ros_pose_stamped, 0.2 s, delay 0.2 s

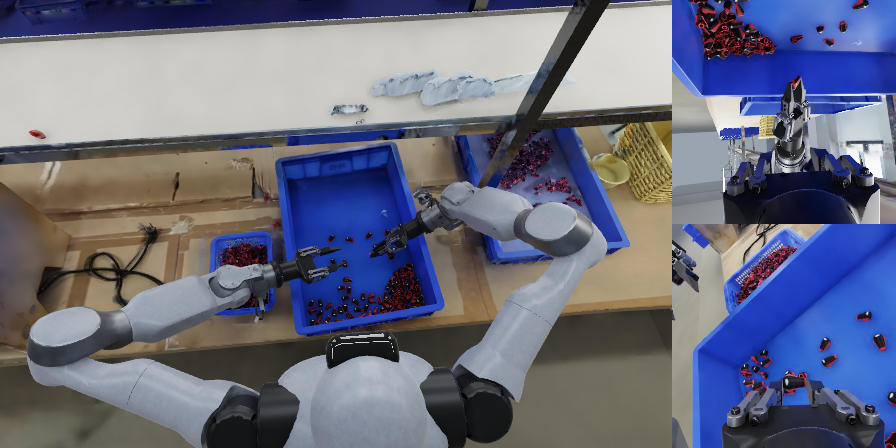R 445 -106 135, -17 77 -62, 78 -27 -56, 26. L 396 -1 247, 29 -93 -24, 95 30 0, 41. Camera -35 32 1252, 47 -3 -88, -9 -100 -2
right_pose: {position: {x: 0.4454, y: -0.1058, z: 0.1353}, orientation: {x: -0.788, y: -0.434, z: -0.121, w: 0.420}}
right_gripper: {position: 0.0261}
left_pose: {position: {x: 0.3962, y: -0.0010, z: 0.2470}, orientation: {x: 0.467, y: 0.633, z: -0.365, w: 0.498}}
left_gripper: {position: 0.0413}

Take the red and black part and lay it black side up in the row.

right_pose: {position: {x: 0.4604, y: -0.0986, z: 0.0918}, orientation: {x: -0.739, y: -0.609, z: -0.139, w: 0.254}}
right_gripper: {position: 0.0190}
left_pose: {position: {x: 0.3967, y: -0.0005, z: 0.2474}, orientation: {x: 0.466, y: 0.634, z: -0.365, w: 0.498}}
left_gripper: {position: 0.0421}
